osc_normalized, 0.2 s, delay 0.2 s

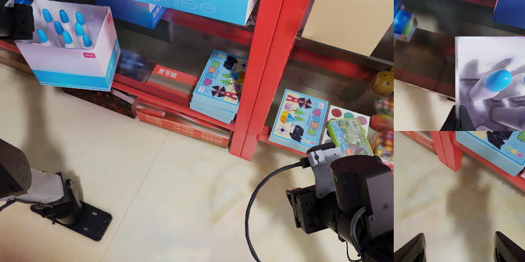R 183 -157 230, 49 40 -78, 63 -78 0, 57. L 286 504 302, 66 23 -72, 31 -95 -2, 2. Camera -78 -51 811, 45 19 -87, 39 -92 0

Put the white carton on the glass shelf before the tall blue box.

[0.000, 0.000, 0.000, 0.000, 0.000, 0.000, -0.18, 0.035, 0.001, -0.007, 0.004, -0.001, 0.001, 1.00]
